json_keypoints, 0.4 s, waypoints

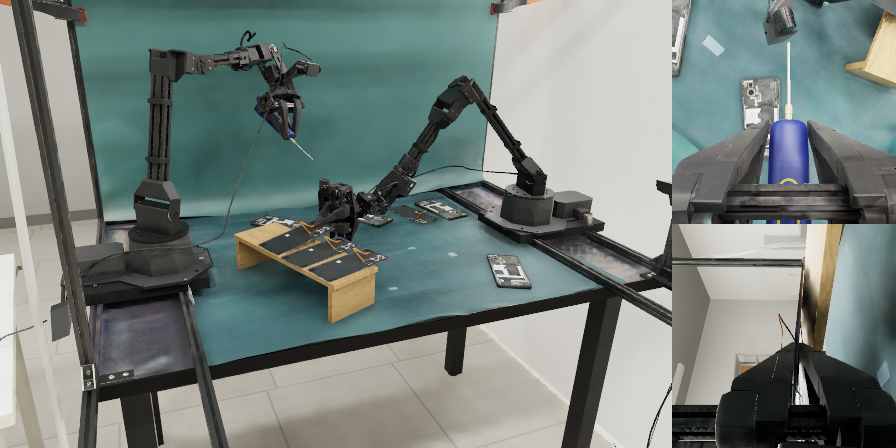R -16 129 100, -39 92 -1, 2 0 -100, 2. L 212 124 261, -38 -17 -91, -68 72 15, 27. Camera -1128 477 553, 88 -31 -36, -33 -94 1
{"right": {"points": [30.4, 18.7, 101.4, -16.6, 129.2, 111.1, -16.2, 129.2, 89.3]}, "left": {"points": [257.5, 144.3, 370.6, 196.5, 141.0, 264.7, 228.4, 107.4, 257.7]}}

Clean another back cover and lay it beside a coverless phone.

{"right": {"points": [29.5, 19.3, 93.6, -17.7, 129.8, 100.6, -17.5, 129.4, 80.6]}, "left": {"points": [257.4, 144.3, 370.5, 205.5, 131.3, 262.6, 219.1, 117.0, 259.7]}}
